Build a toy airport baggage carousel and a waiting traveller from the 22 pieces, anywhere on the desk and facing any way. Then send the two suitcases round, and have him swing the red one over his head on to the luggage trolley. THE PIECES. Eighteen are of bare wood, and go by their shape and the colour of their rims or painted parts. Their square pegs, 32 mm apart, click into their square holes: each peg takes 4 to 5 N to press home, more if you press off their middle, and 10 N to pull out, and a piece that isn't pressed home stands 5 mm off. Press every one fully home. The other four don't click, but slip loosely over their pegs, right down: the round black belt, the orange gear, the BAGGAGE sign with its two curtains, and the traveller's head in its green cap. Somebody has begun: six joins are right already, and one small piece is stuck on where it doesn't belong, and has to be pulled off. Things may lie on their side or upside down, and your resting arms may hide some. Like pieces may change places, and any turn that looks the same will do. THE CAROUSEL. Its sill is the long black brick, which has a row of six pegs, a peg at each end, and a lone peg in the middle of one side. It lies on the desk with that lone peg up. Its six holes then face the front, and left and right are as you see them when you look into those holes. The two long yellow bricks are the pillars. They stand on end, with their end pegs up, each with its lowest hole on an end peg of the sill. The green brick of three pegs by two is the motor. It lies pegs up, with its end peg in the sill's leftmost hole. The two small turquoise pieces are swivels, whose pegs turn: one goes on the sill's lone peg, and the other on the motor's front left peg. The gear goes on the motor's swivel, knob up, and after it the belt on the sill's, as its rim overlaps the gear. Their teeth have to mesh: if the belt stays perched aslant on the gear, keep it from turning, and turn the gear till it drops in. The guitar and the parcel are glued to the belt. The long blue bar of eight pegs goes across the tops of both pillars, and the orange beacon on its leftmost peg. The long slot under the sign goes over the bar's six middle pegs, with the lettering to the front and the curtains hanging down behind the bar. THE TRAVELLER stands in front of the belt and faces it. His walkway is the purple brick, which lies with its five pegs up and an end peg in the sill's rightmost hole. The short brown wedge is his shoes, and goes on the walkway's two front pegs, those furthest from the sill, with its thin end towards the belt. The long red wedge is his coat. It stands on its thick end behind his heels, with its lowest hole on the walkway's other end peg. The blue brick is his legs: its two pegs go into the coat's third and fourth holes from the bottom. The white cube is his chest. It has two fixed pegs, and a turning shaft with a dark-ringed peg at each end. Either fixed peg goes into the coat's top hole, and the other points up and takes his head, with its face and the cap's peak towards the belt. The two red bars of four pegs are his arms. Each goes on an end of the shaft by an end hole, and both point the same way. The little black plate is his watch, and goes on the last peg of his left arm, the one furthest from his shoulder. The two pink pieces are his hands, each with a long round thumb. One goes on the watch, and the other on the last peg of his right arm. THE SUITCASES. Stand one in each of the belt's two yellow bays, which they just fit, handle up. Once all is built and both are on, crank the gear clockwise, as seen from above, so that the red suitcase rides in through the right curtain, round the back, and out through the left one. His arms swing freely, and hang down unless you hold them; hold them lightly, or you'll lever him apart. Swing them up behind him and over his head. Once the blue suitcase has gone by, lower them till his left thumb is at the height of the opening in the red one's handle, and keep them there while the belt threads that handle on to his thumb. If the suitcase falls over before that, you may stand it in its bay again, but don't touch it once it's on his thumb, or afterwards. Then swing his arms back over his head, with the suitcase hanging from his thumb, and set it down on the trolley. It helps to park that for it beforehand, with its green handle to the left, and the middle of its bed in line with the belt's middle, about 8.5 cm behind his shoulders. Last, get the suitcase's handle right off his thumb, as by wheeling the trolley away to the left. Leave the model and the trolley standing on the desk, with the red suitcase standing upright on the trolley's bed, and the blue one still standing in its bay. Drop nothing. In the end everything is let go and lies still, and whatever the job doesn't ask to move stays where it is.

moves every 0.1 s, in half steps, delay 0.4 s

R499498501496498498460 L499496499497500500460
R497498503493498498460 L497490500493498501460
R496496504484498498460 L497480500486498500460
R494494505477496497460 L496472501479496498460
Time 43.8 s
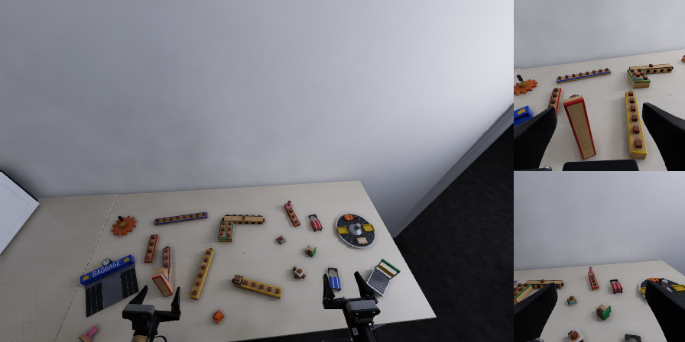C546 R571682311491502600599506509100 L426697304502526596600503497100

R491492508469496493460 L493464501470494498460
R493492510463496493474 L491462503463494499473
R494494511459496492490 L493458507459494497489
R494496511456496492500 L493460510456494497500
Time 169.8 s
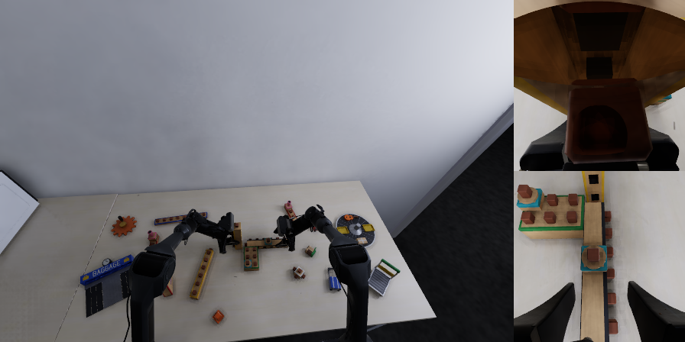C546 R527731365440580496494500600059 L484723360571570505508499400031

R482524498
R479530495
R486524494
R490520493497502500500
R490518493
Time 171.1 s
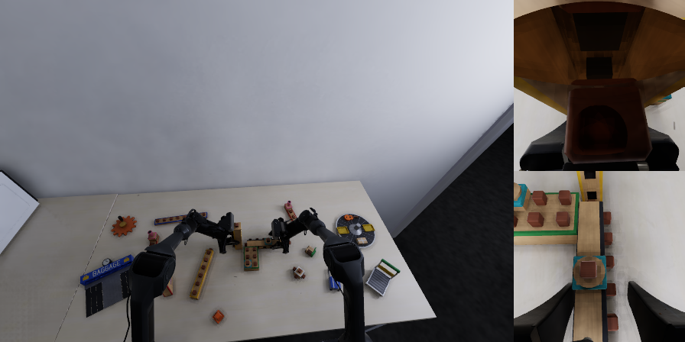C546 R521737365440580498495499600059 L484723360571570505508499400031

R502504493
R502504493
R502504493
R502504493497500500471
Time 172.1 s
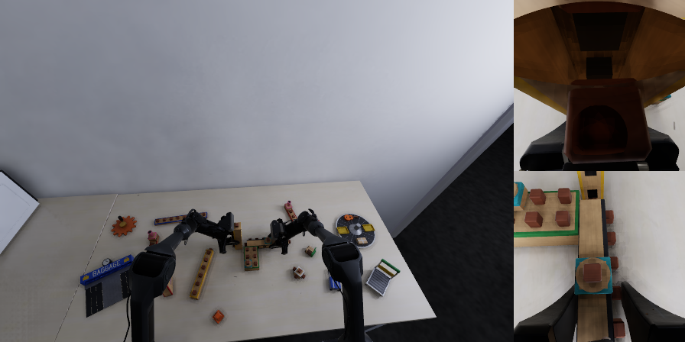C546 R520739365440580497495499600043 L484723360571570505508499400031

R500504494
R500504494
R500504494
R500504494
R500504494
R500504494
R502504496
R502502496
R502502496
R500502494
R500502494
R500502494
R500502494
R500502494
R500502494
R502502496
R502502496
R500502497 L506502500
R501502499 L511502500
R501500499500500500490 L517504500
R501500501 L518504502
L518504505
L515502505
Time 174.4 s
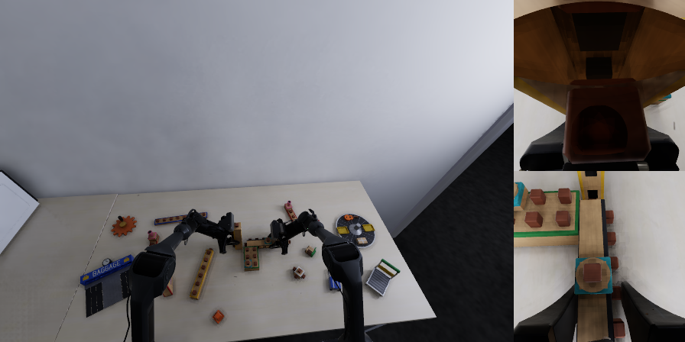C546 R520739364440580497495499600043 L485723360571570505508499400031

L514502503
L511502500
L507502502
L507502502
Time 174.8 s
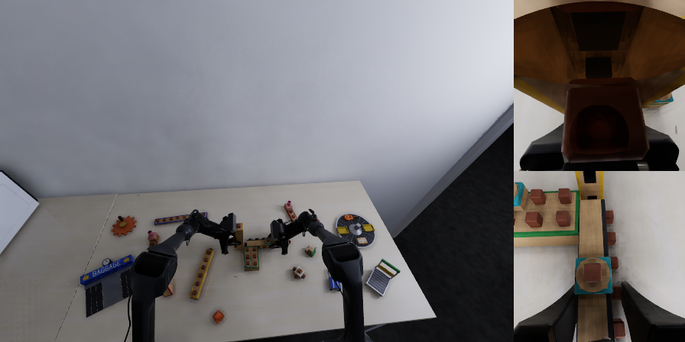C546 R520739364440580497495499600043 L487723360571570506508500400031

L506502500
L506502500
L504502502
L504502502
L507502502496500498490
L513502502
R492496497 L520498498496502496490
R485494495497500503490 L526494495496502493490
R483492494 L527492494496504493490
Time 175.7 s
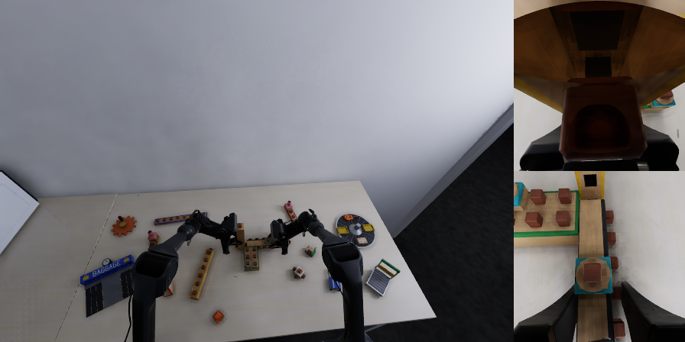C546 R520739364440580497495499600043 L488723360571570506508500400031

R482492492498500504490 L529492492497504494490
R478490491 L531488490496504493490
R473488489497498506490 L536486488496504493490
R468488486496498507490 L539484486496506490490
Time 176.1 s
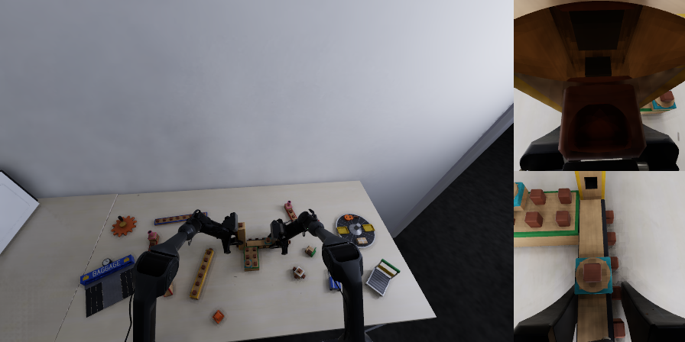C546 R520739364440580497495499600043 L489723360571570505509499400031

R464486485496498507490 L543480484496506490490
R464486485496498507490 L543480484496506490490
R464486485496498507490 L542480483496506490490
R464486485496498507490 L539480483496506490490
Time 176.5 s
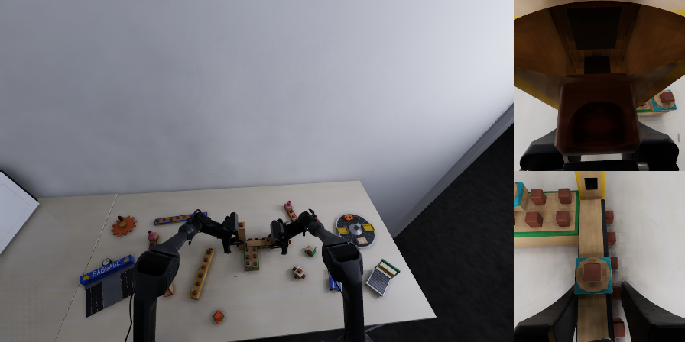C546 R520739364440580497495499600043 L489723360572570505509498400031

R465486486496498507490 L537482484496506490490
R465486486497498508490 L537482484496506490490
R465486486496498507490 L537482484496506490490
R465486486496498507490 L537480484496506490490
